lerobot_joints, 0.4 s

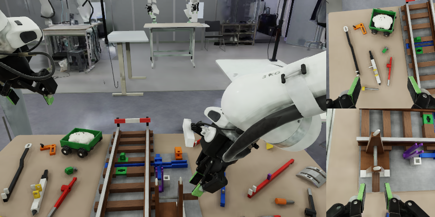R joints 46 -21 -16 -150 32 141 -84, 360 -111 114, -3 50 -87, 100 6 0, 33. L joints -6 -39 -7 -139 1 128 -10, 452 304 309, 45 0 -89, -1 -100 0, 82. Camera -108 -34 557, 90 1 -43, 1 -100 -1
{"right_j1.pos": 46.3, "right_j2.pos": -20.5, "right_j3.pos": -16.1, "right_j4.pos": -150.2, "right_j5.pos": 31.8, "right_j6.pos": 140.6, "right_j7.pos": -84.5, "right_grip.pos": 40, "left_j1.pos": -6.2, "left_j2.pos": -39.3, "left_j3.pos": -7.1, "left_j4.pos": -139.4, "left_j5.pos": 1.4, "left_j6.pos": 127.5, "left_j7.pos": -10.5, "left_grip.pos": 100}

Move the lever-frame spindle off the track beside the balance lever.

{"right_j1.pos": 48.3, "right_j2.pos": -17.3, "right_j3.pos": -16.7, "right_j4.pos": -150.1, "right_j5.pos": 35.4, "right_j6.pos": 143.3, "right_j7.pos": -87.0, "right_grip.pos": 40, "left_j1.pos": -6.2, "left_j2.pos": -39.3, "left_j3.pos": -7.1, "left_j4.pos": -139.4, "left_j5.pos": 1.4, "left_j6.pos": 127.5, "left_j7.pos": -10.5, "left_grip.pos": 99}
